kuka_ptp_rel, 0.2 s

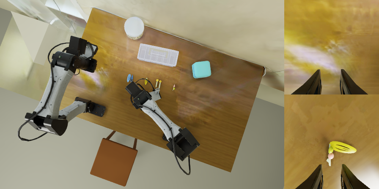R joints 62 107 75 -60 0 109, 155 -6 57, -1 -1 -100, -73 -68 1, 27. L joints 5 74 65 -70 1 4, 243 319 158, 19 0 -98, 2 -100 0, 28. Camera 157 -3 942, 3 2 -100, 34 -94 -1

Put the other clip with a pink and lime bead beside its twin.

R: PTP_REL {A1 0.18, A2 0.32, A3 -0.71, A4 1.15, A5 0.00, A6 0.20}
R: GRIP(27.3)
L: PTP_REL {A1 -0.19, A2 0.04, A3 0.08, A4 -0.07, A5 -0.18, A6 -0.19}
L: GRIP(28.5)
